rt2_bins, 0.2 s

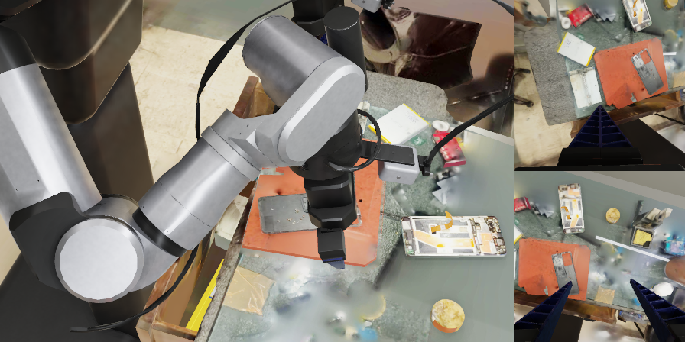R 382 -131 164, 27 8 -96, 26 -97 -1, 103. L 285 197 139, 29 -23 -93, -16 -97 19, 0. Camera 412 -604 869, -18 59 -78, 96 29 0

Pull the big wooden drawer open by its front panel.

0 114 154 109 120 153 136 0 96 123 100 124 146 131 255
